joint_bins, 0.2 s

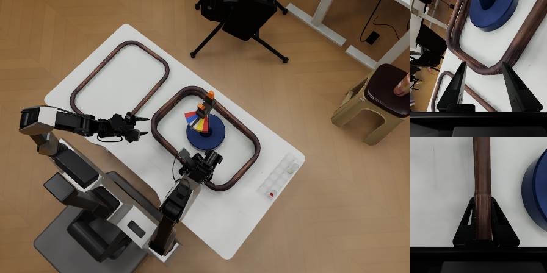R joints 6 117 -66 30 42 -74, 325 -181 54, 7 71 -70, 99 -10 -1, 19. L joints -50 105 -70 3 17 35, 322 12 174, 70 -43 -56, -71 -37 -60, 52. Camera 120 -469 1435, 24 19 -95, 62 -78 0

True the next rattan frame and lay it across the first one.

128 128 128 128 128 128 0 129 135 116 129 116 154 140
